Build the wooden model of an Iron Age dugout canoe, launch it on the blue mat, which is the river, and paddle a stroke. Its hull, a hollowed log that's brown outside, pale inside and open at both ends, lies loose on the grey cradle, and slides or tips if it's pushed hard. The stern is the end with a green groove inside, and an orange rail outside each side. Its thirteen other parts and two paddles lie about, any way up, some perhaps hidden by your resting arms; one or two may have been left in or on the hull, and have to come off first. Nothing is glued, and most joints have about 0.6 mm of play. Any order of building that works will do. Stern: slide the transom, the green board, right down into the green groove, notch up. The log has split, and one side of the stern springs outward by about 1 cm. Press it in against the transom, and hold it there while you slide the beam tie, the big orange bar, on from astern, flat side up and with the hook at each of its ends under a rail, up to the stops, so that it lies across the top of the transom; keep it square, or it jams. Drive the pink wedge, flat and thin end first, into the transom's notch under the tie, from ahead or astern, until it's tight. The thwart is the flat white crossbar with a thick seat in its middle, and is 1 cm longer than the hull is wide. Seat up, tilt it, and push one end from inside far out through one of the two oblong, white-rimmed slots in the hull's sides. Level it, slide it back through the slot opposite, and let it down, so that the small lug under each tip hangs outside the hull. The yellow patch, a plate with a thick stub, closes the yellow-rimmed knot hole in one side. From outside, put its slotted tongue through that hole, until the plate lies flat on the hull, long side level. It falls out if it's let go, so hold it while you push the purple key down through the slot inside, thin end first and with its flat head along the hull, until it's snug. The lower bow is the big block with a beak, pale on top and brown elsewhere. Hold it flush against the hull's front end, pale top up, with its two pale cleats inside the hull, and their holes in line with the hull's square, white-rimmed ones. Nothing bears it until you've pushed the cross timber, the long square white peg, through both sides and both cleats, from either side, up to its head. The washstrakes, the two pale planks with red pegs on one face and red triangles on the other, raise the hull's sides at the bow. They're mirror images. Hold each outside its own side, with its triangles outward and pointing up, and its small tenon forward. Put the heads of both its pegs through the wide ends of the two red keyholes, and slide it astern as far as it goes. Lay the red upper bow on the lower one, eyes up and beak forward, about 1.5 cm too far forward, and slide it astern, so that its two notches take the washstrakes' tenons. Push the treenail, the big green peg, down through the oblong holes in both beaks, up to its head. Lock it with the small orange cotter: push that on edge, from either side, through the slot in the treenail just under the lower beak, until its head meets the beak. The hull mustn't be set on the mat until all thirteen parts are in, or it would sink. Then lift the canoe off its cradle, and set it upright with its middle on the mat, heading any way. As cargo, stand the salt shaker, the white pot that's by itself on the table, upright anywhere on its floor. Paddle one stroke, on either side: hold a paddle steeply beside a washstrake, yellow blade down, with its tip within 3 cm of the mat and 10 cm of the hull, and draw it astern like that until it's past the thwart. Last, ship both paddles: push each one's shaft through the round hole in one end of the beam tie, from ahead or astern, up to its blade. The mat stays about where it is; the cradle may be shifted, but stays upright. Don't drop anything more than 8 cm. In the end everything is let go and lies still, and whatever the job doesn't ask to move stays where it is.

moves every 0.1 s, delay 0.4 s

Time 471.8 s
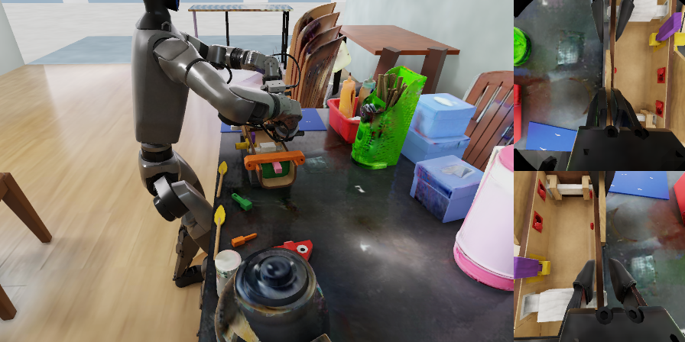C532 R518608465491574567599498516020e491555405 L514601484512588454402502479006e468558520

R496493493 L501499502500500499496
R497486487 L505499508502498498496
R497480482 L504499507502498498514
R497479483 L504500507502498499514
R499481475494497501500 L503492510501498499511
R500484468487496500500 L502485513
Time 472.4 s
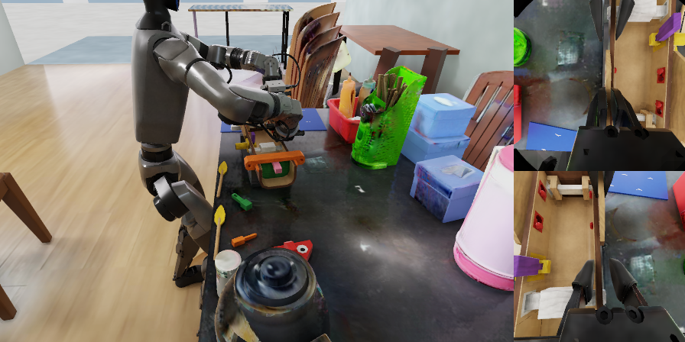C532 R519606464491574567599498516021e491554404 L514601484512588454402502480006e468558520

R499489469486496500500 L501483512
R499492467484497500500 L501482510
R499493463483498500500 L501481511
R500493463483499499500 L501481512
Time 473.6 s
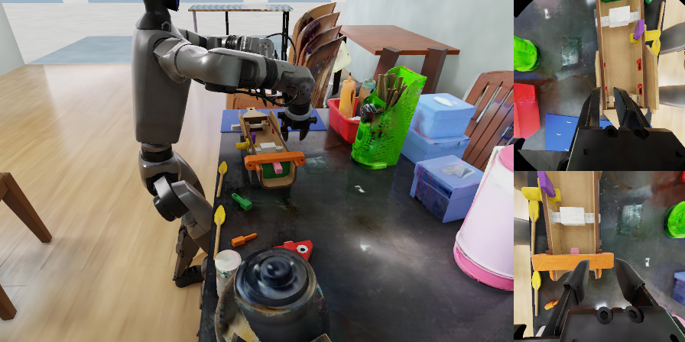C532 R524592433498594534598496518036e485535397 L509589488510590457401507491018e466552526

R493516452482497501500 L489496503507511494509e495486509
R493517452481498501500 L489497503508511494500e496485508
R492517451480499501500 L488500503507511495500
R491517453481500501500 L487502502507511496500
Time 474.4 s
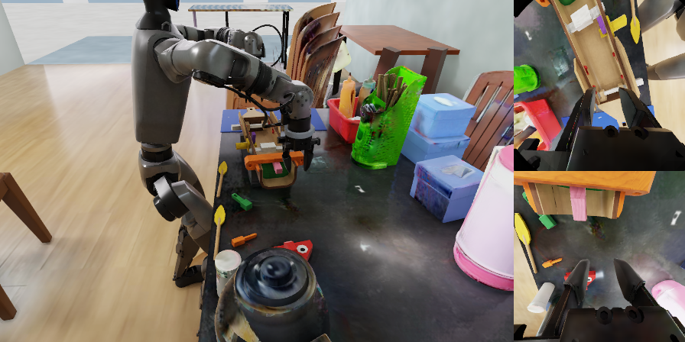C532 R524599406504600499597497523036e482532396 L498586487507595469404514523034e464546531

R486517453481501500500 L493503505508511494500e497489503
R485515453481501500500 L494503505508511494500e498489503
R484515453480500500500 L494505505507511494500
R482514451480499499500 L493506504507511494500
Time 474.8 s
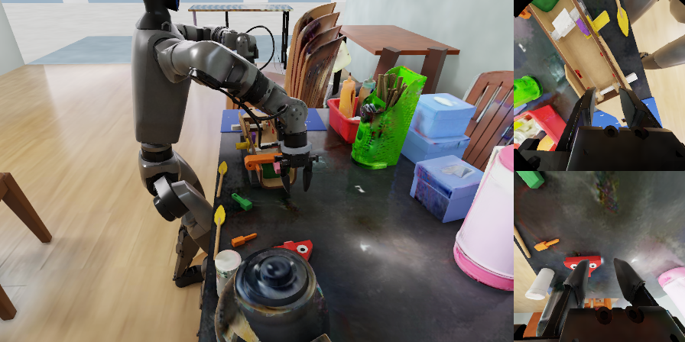C532 R523605392508598481597497523036e482533395 L494587487507597475409516538034e463544532

R481513454481498500500 L496503505506510493500
R485507467486499501500 L495503505507512492500
R489503481492500503500 L494504506508515491500
R490500487495501504500 L492506505510517491500
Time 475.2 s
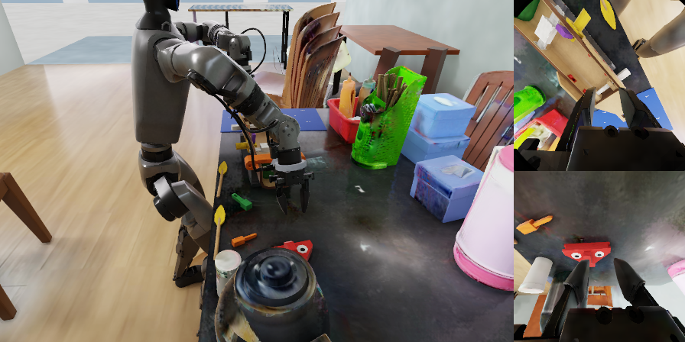C532 R521610380513592464597496524036e482536395 L489588488508598483417515553034e462542533

R489501489496501505500 L491507505510518491500
R488502490496501505500 L490509505510518491500
R488501490496501505500 L489510507509518492500
R488501490496501505500 L491513507509518492500e500496500
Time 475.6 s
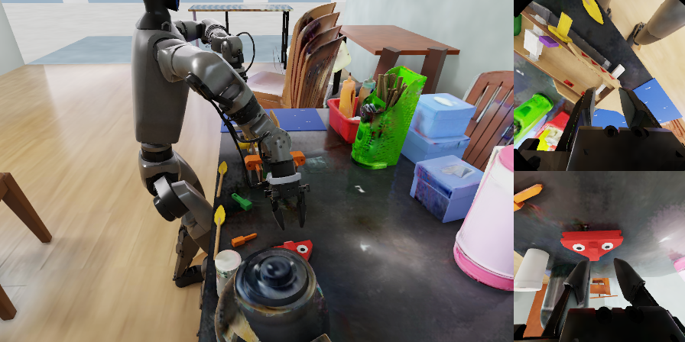C532 R520612373517588455596495526036e481538394 L486590489512599491428515568034e462540533

R488502490496501505500 L492515507510517492500e502498498
R489501490496501505500 L496511504506512494500
R489501490496501505500 L498511503505510494500
R488501490496501505500 L500511503505509494500
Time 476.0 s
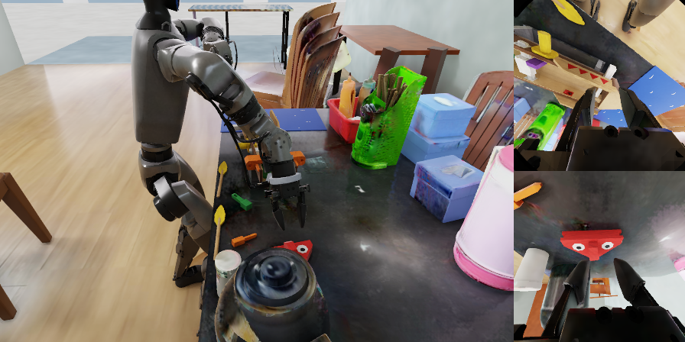C532 R520612373517588455596495526036e481538394 L481593491519598499447511584034e462539533

R489501490496501504500 L500512501505511494500
R489502490496501504500 L501509502504507496500
R488501490496501505500 L501508501503506496500
R488502490496501505500 L501509501503506496500
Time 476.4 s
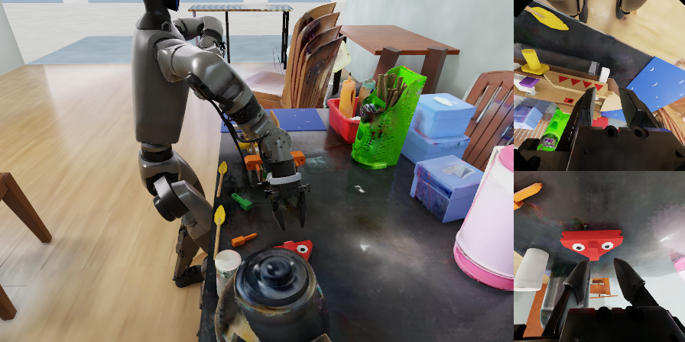C532 R520612373517588455596495526036e481538394 L479597492525597504462506592034e463539532

R488502490496501505500 L501510501503507495500
R488501489496501505500 L502510501504508495500
R488502490496501505500 L502508500503506496500
R488502490496501505500 L501505501501503497500
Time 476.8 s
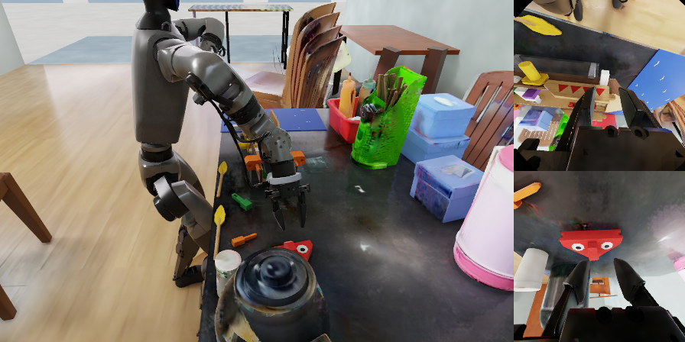C532 R520612373517587455596494526036e481538394 L478599492530595506472503596034e464541531

R488501489495501505500 L501503501
R488501489496501505500 L501502501
R488502489496501505500
R487502490496501505500
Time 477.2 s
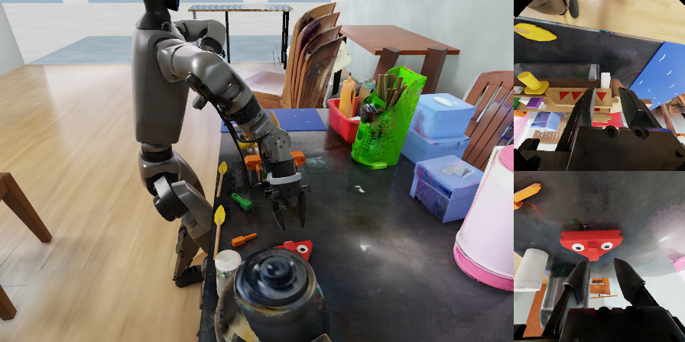C532 R520612373517588455596494526036e481538394 L479602492535593507481500598034e466542529

R488501489496501505500
R488502490496501505500
R488501490496501505500
R488501489495501505500
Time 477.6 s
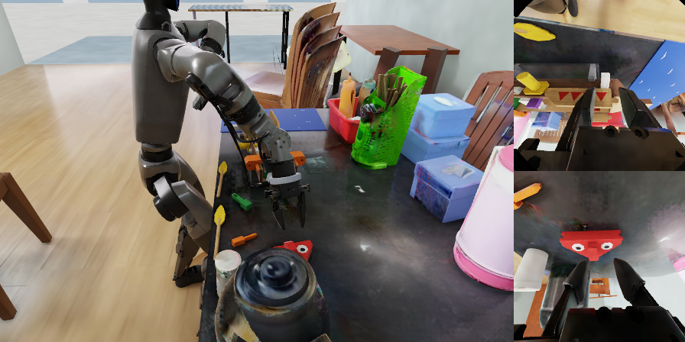C532 R520612373517587455596495526036e481538394 L479602492536593507481500598034e466543529

R488501489496501505500
R488501489496501505500
R488502490496501505500
R488501489495502505500
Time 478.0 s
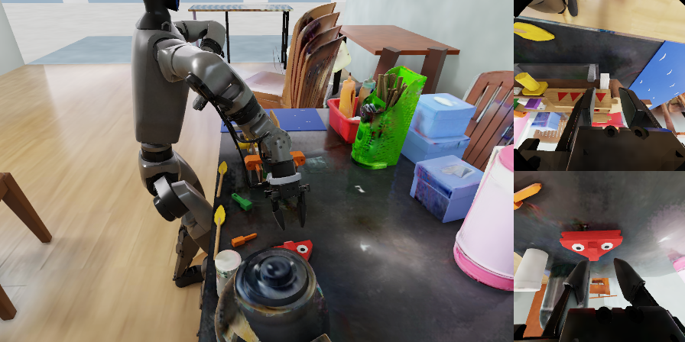C532 R520612373517588455596495526036e481538394 L479602492536593507481500598034e465543529

R488501489495502505500
R488501490496501505500
R489501490496501505500
R489501490496501505500
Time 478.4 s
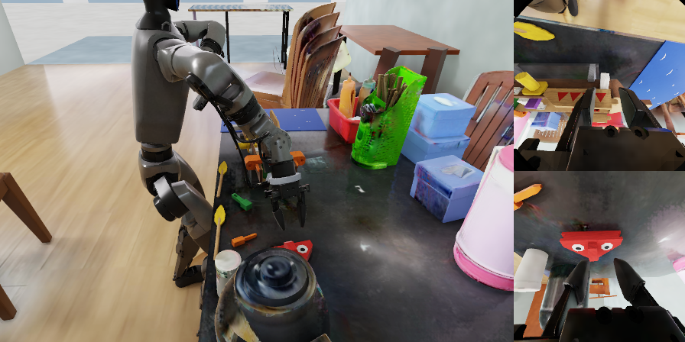C532 R520612373517587455596495526036e481538394 L479602492536593507481500598034e465543529

R488501490496501505500
R489501490496501505500
R489501490496501505500
R488501490496501505500
R489501490496501504500
R489501490496501504500
R488501490496501505500
R488502490496501505500
R488502490496501505500
R487504486495501506500 L502505500
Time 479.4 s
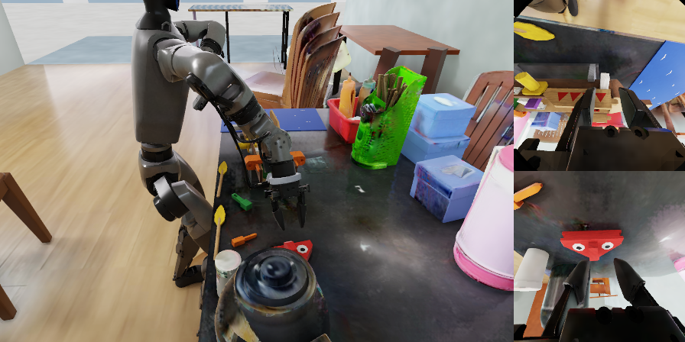C532 R520612373517587454596495526036e481538394 L479602492536593507481501598034e465543529

R487507481495501506500 L504509500
R487507482495501506500 L504508500
R487506482494501506500 L504508500
R487506482494500506500 L503508499
R487507481494500506500 L503509499500500500500
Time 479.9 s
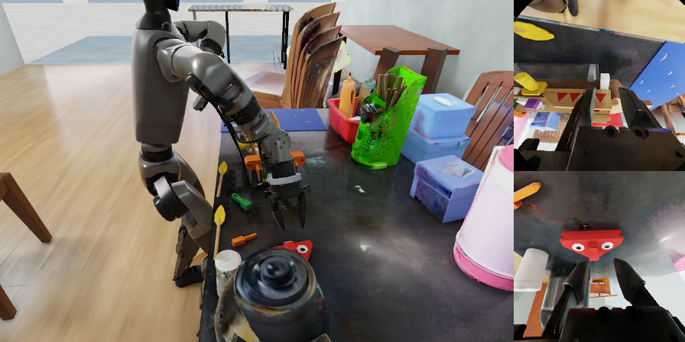C532 R520613372517587454596495526036e481539394 L479603492536593507480501598034e465543529

R487504483495501506500 L504508499
R488502487495501506500 L504507500
R487501489495501506500 L504507499
R488501489495501505500 L503506499
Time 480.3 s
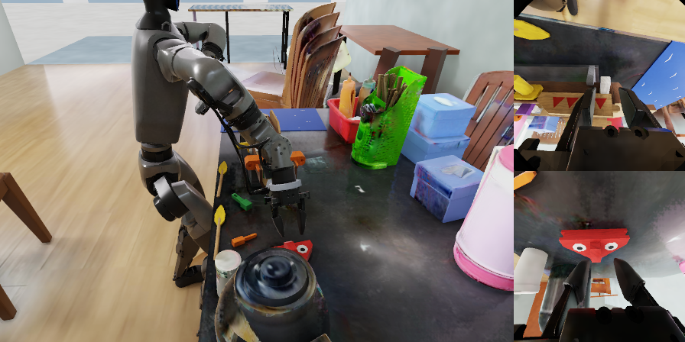C532 R520615370516587453597496526036e482541394 L480606492536593507480501598034e466545529

R488501489496501505500 L502504499
R488501490496500505500
R487501490496501505500
R488501490496501505500
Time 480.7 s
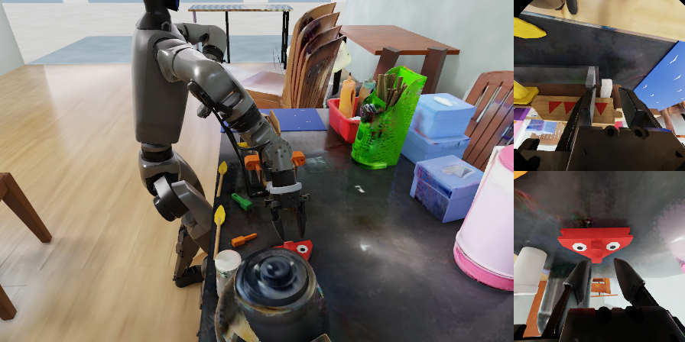C532 R520616368515586452597497526036e482542394 L482609492536593507480501598034e466547528

R487501489496501505500
R488501489496501505500
R488501489496501505500
R488500489496501505500
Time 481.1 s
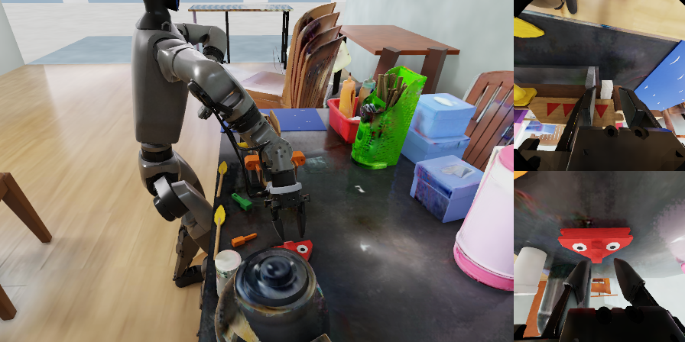C532 R520616369515586452596497526036e482542394 L482610492536593507480501598034e466547528

R487501490496501505500
R487501490496501505500
R487500489496501505500
R487500489496501505500
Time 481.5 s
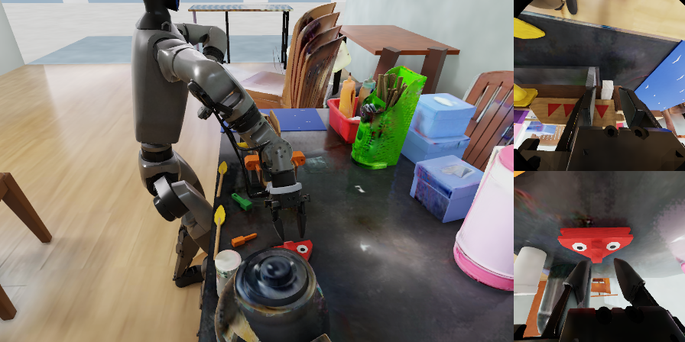C532 R520616368516586452596497526036e482542394 L482610492536593507480501598034e466547528

R487500489495501505500
R488500489495501505500
R488500488495502505500
R488500488496501505500
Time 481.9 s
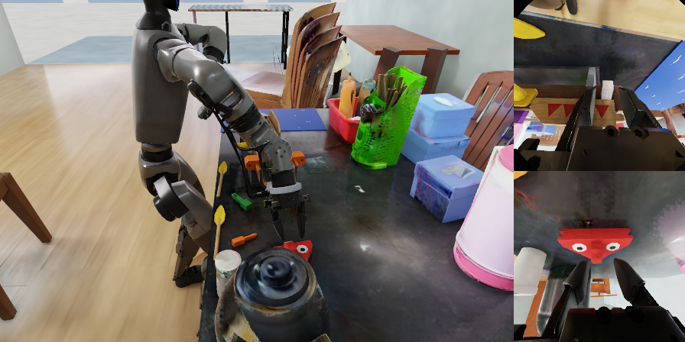C532 R520616369516587453596497527036e482542394 L482610492536593507480501598034e466547528

R488500489496501505500
R488500490496501506500
R488500489495501505500
R488500489495501505500
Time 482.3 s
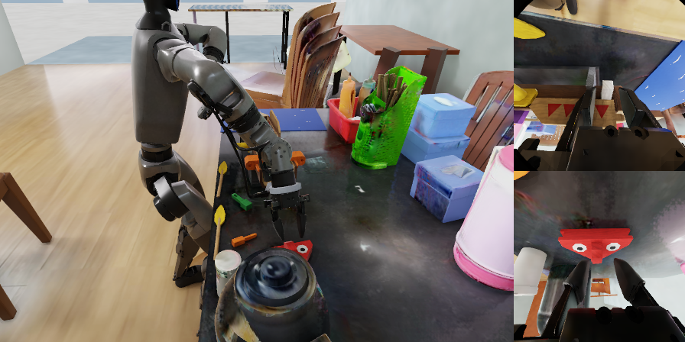C532 R520616369516586452596497526036e482542394 L482610492536593507480501598034e466547528

R488500488495501505500
R487501489496501505500
R488501489496501505500
R488501489496501505500
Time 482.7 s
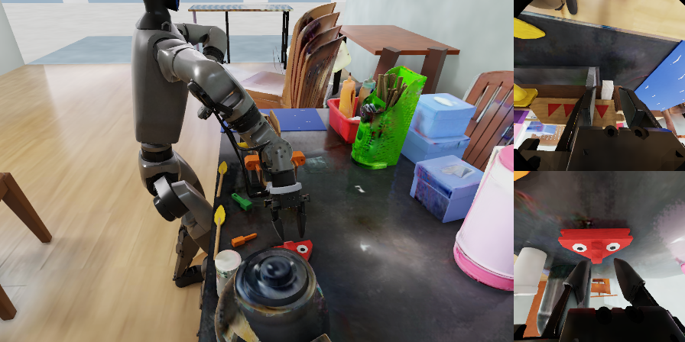C532 R520616369516587452596497526036e482542394 L482610492536593507480501598034e466547528

R488500489496501505500
R488501490496501505500
R488501490496501505500
R486504486495501506500
R484506483494502507500 L501501500
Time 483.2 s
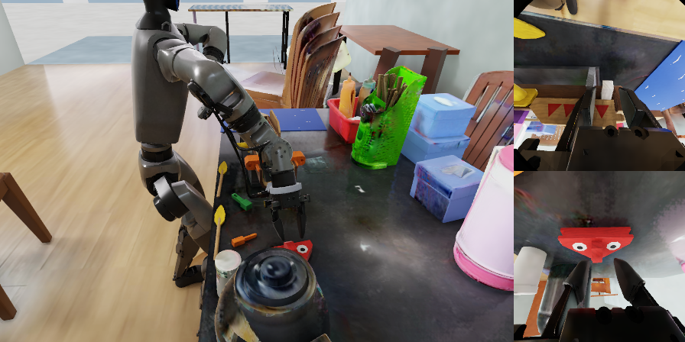C532 R520616368516586452596497526036e482542394 L482610492536593507480501598034e466547528

R484506481494501507500
R486505482494501507500 L502504500
R487506484495501506500 L502506500
R487505486495501506500 L501506500
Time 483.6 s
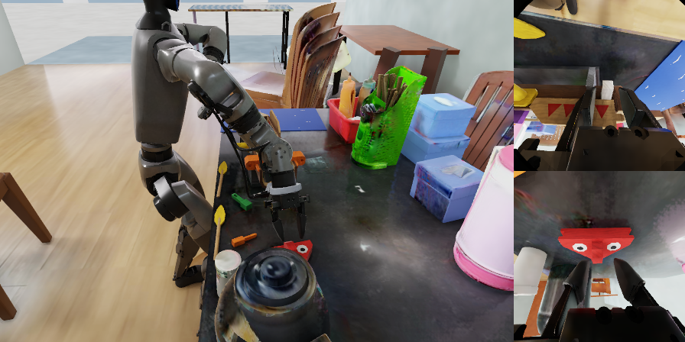C532 R519616368515586452597498526036e482542394 L482610492536593507480501598034e466547528

R488504486495501505500 L500505501
R488505485495500505500 L500504501
R489505486496500505500 L500503501
R489503486496500505500
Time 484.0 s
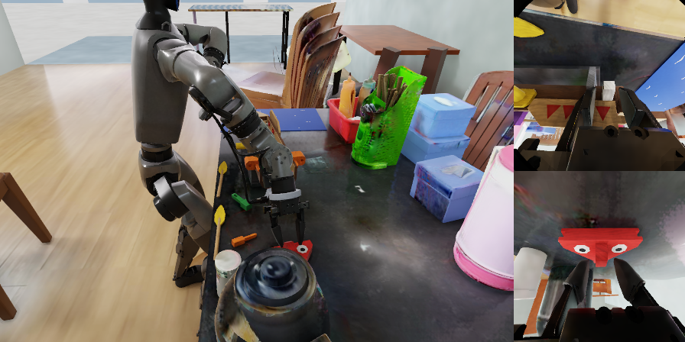C532 R519618366514586451597499526036e482544395 L483611492537593506480501598034e466548528

R488503487496501506500
R488502488495501506500
R488501488495500505500
R487500488495500505500
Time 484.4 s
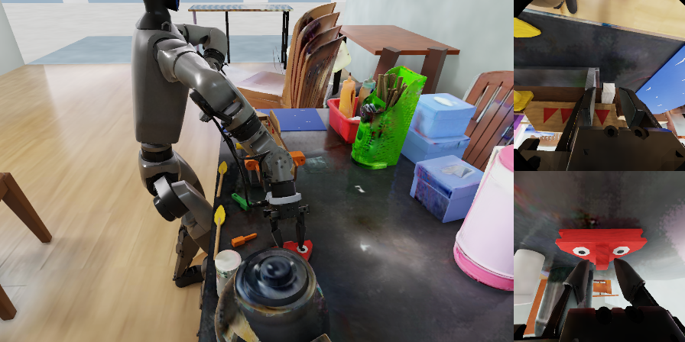C532 R519620365514586451597499525036e482546395 L483612492537593507480501598034e466548527

R487500489495501505500
R487500489495501506465 L501500500500500500467
R487500489495501506465 L501500500500500500467
R487500489496500506478 L500499500500500500480
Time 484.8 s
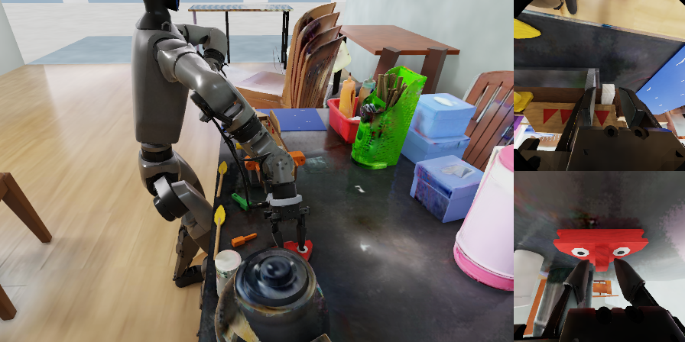C532 R519621365514586451597499526036e482547395 L483612492536593507480501598034e466548527

R487500489496500505485 L500499500500500500486
R487500489496500505485 L500499500500500500486
R487500489496501505485 L500499500500500500486
R487500489496501506490
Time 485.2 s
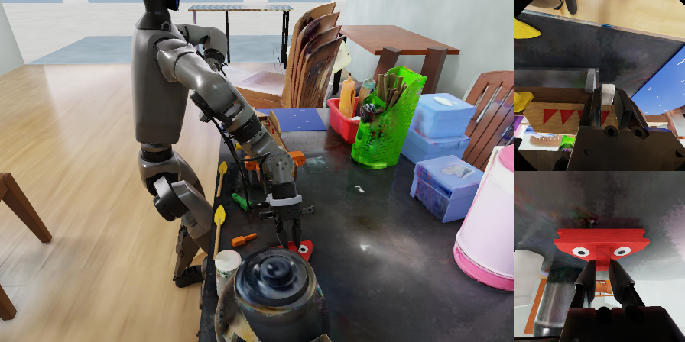C532 R519620364514586451597499525016e482547395 L483612492536593507480501598015e466548527

R487500489496501506490
R487500489496501505490
R487500490496501505490
R487500490496501505490
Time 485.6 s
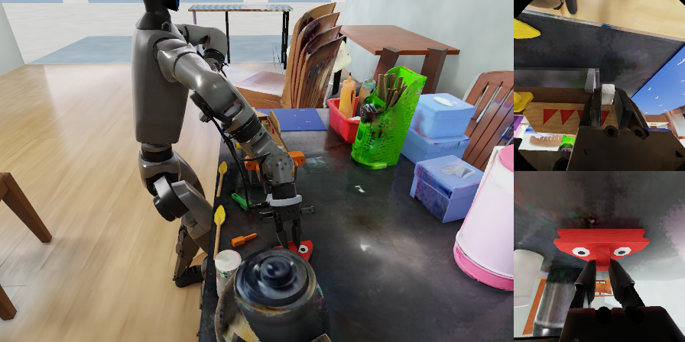C532 R519620364514586451597499526016e482547395 L483612492536593507480501598015e466548527

R487500490496501505490
R487500490496501505490
R487500490496501506490
R487500489496501506490
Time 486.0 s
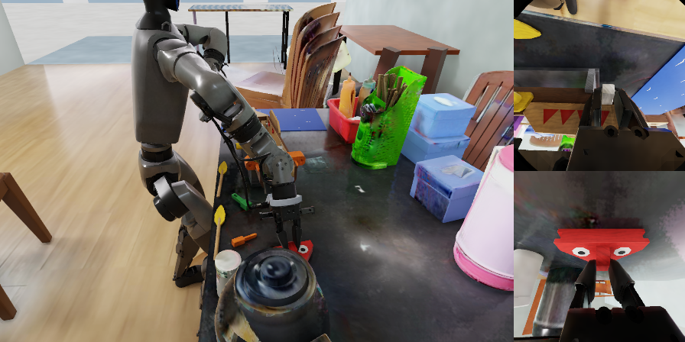C532 R519620364514586451597499526016e482547395 L483612492536593507480501598015e466548528

R487500489496501506490
R487500490496501505490
R487500490496501505490
R487500490496501505490
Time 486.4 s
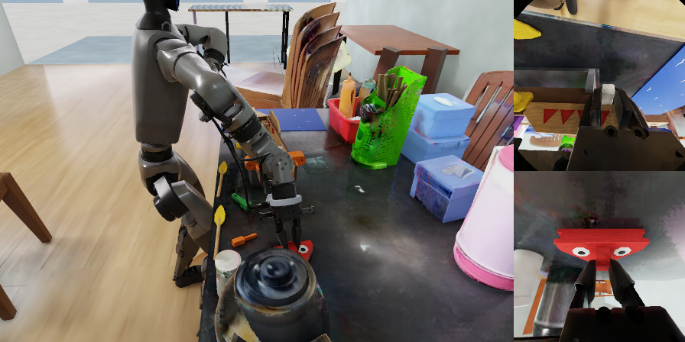C532 R519620364514586451597499526016e482547395 L483612492536593507480501598015e466548528

R487500489496501505490
R487500489496501505490
R487500489495501505490
R487500489495501505490
